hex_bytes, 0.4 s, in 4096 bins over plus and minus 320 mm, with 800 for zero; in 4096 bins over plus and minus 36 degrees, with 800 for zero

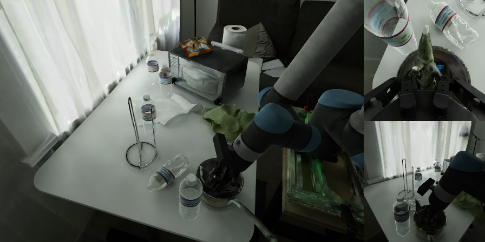R 110 595 373, -39 92 -2, -6 0 100, 41. Camera 682, 0 67 74, 100 0 0

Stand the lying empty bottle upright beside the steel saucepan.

7FF8007DF8027F280256C
